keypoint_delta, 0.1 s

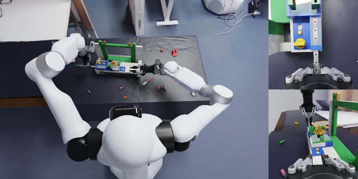R -40 1054 535, -92 34 18, 21 3 98, 23. L -347 1070 571, 1 100 -1, -9 -1 -100, 12. Camera 1167, -1 94 34, 100 1 0

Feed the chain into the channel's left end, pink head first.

R500500500499500496501500504 L508499499501501511498501487
